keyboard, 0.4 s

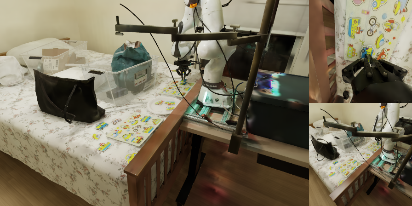R 249 662 1597, 7 100 -2, -95 7 31, 11. Camera 718, 0 49 87, 100 0 0

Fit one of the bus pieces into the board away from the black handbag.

> r1 x11
